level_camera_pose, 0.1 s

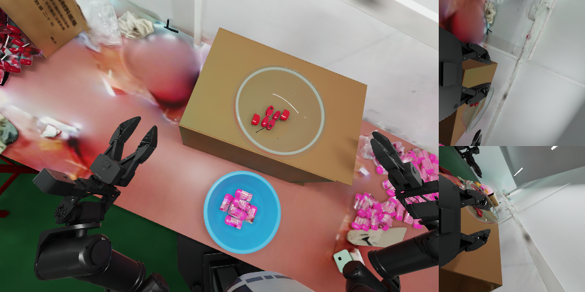R 523 473 139, -59 -3 81, 70 49 52, 56. L -121 484 155, 51 -8 86, 78 -37 -50, 55. Camera 910, 13 97 21, 99 -14 0
R631618285441497581570549552056 L470621289551492586578463450055

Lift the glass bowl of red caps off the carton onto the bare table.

R629617287441499581570549551055 L473620291551493586578461451055
